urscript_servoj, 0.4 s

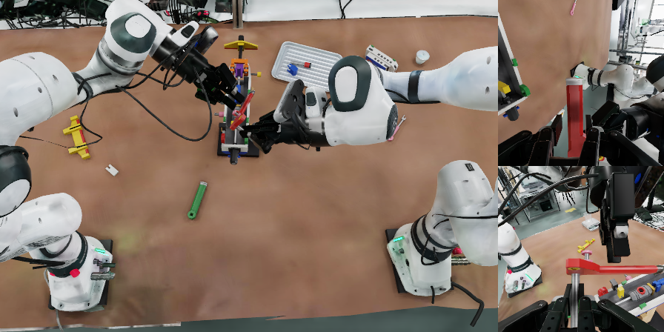R joints 93 -20 -34 -133 -137 186 134, 212 3 404, 26 83 -49, 90 -39 -18, 12. L joints 20 -11 -55 -123 -72 103 11, 296 27 416, -42 -75 -51, -6 -53 84, 35. Camera -271 20 1221, 43 -2 -90, -4 -100 0
servoj([1.6230, -0.3435, -0.5895, -2.3203, -2.3875, 3.2507, 2.3327]) # right
rq_move(220) # right
servoj([0.3470, -0.1976, -0.9622, -2.1428, -1.2539, 1.7937, 0.1912]) # left
rq_move(153) # left

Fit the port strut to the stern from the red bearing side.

rq_move(255) # right
servoj([0.3407, -0.1313, -1.0136, -2.1330, -1.2529, 1.8724, 0.1921]) # left
rq_move(152) # left
